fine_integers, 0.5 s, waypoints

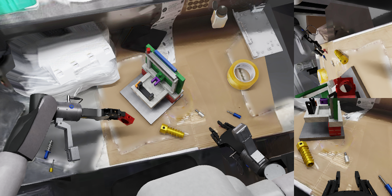R 234 -249 55, 83 26 -50, 30 -95 0, 32. L 376 70 120, -22 -82 -54, 19 50 -84, 40. Camera 108 61 1099, 29 -10 -95, -34 -94 0
23419,-24861,5450,-25659,-3941,-14834,3165,37622,7019,12032,-4248,-26350,14602,3994

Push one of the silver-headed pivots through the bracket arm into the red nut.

23332,-24803,5412,-25662,-3919,-14803,3200,40364,1977,13687,-13314,-29508,9385,0
